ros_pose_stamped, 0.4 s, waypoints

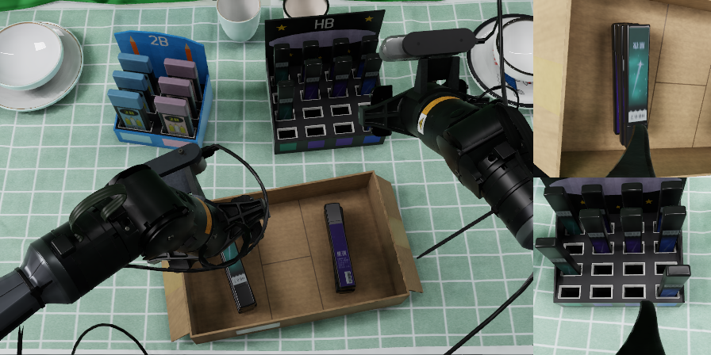R 384 -158 215, 64 13 -76, 14 -99 -5, 60. L 219 58 161, 17 -24 -96, 30 -91 28, 63. Camera 4 -2 851, 39 2 -92, 1 -100 -1
right_pose: {position: {x: 0.3836, y: -0.1580, z: 0.2155}, orientation: {x: -0.936, y: -0.056, z: -0.345, w: 0.048}}
right_gripper: {position: 0.0601}
left_pose: {position: {x: 0.2186, y: 0.0580, z: 0.1605}, orientation: {x: 0.975, y: 0.165, z: 0.067, w: 0.133}}
left_gripper: {position: 0.0628}

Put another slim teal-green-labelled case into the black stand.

right_pose: {position: {x: 0.3836, y: -0.1580, z: 0.2155}, orientation: {x: -0.936, y: -0.056, z: -0.345, w: 0.047}}
right_gripper: {position: 0.0605}
left_pose: {position: {x: 0.2384, y: 0.0604, z: 0.0741}, orientation: {x: 0.986, y: 0.166, z: 0.004, w: 0.009}}
left_gripper: {position: 0.0405}
